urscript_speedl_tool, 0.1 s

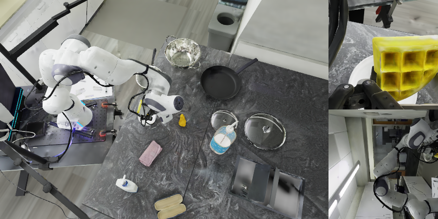R -140 1176 590, -55 78 30, 26 -18 95, 66. Camera 1291, -2 89 45, 100 2 0

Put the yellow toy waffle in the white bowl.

speedl(in_tool([0.000, 0.000, 0.000, 0.00, 0.00, 0.00]), a=5)
rq_move(178)
